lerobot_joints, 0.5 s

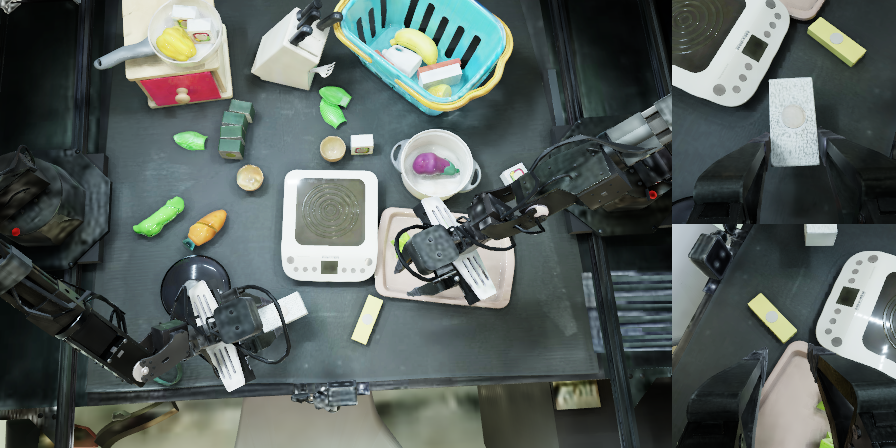R joints 22 -7 47 36 5 -34, -163 -100 111, -32 63 -70, 91 40 -5, 29. L joints -50 15 32 -113 -50 60, -200 101 59, 26 -69 -67, -93 -36 1, 36. Camera -263 3 881, 24 -1 -97, -6 -100 -1
{"right_j1.pos": 21.8, "right_j2.pos": -7.3, "right_j3.pos": 47.3, "right_j4.pos": 35.8, "right_j5.pos": 4.8, "right_j6.pos": -34.2, "right_grip.pos": 43, "left_j1.pos": -49.8, "left_j2.pos": 15.2, "left_j3.pos": 31.5, "left_j4.pos": -112.8, "left_j5.pos": -50.2, "left_j6.pos": 59.5, "left_grip.pos": 53}

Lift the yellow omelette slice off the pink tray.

{"right_j1.pos": 16.0, "right_j2.pos": 5.7, "right_j3.pos": 34.8, "right_j4.pos": 47.9, "right_j5.pos": 21.7, "right_j6.pos": -67.5, "right_grip.pos": 75, "left_j1.pos": -50.4, "left_j2.pos": 18.2, "left_j3.pos": 31.1, "left_j4.pos": -113.8, "left_j5.pos": -49.8, "left_j6.pos": 57.3, "left_grip.pos": 0}
